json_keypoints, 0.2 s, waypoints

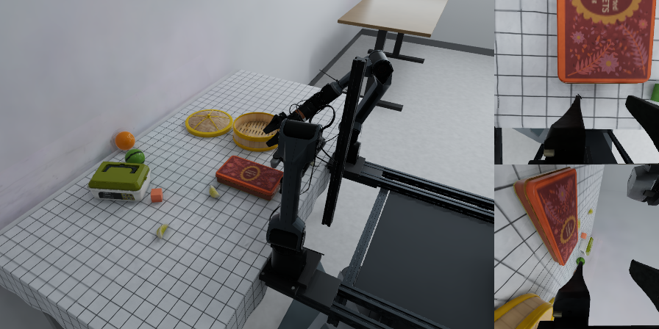R 231 -73 153, 51 79 -34, 0 40 92, 73. L 114 12 40, 33 0 -94, 1 -100 0, 74. Camera -213 932 875, 37 -70 -61, -88 -47 1
{"right": {"points": [169.8, -167.8, 193.6, 230.8, -91.1, 110.1, 230.4, -54.2, 195.9]}, "left": {"points": [74.0, 11.4, 152.7, 114.3, -35.4, 39.6, 113.3, 58.4, 39.4]}}

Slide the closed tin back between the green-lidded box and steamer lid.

{"right": {"points": [169.1, -168.1, 194.2, 229.7, -91.8, 109.8, 229.6, -54.3, 196.2]}, "left": {"points": [74.5, 11.7, 150.8, 115.2, -34.8, 37.5, 113.8, 59.9, 37.7]}}
